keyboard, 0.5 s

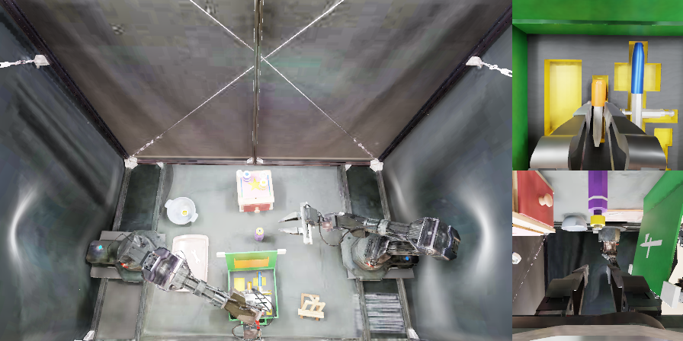R 118 1061 284, -97 26 -3, 3 0 -100, 24. L 0 1207 61, -2 94 34, 100 0 7, 11. Camera 1248, 2 90 43, 100 -2 0

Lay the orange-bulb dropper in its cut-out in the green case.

L> z12
